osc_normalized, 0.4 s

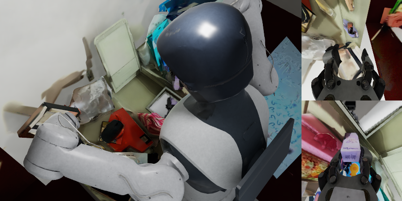R 365 -333 119, 0 0 -100, 65 76 0, 52. L 462 292 184, 27 0 -96, 0 100 0, 59. Camera -123 400 1319, 35 -38 -86, -73 -69 0

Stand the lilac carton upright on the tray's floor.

[0.002, -0.001, 0.006, 0.000, 0.000, 0.000, 0.82, 0.000, 0.000, 0.000, 0.000, 0.000, 0.000, 0.01]
